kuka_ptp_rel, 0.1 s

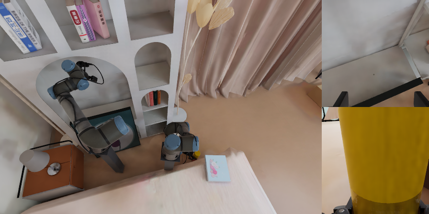R joints -84 -225 -61 -34 26 143, 205 -657 146, -25 -93 -26, -97 26 0, 70. L joints -46 -54 -111 -84 73 40, 373 375 1215, 46 1 -89, 2 -100 0, 88. Camera -476 -264 2142, 57 5 -82, 9 -100 0

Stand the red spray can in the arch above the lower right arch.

R: PTP_REL {A1 0.13, A2 0.79, A3 -1.23, A4 0.28, A5 0.11, A6 0.19}
R: GRIP(29.1)
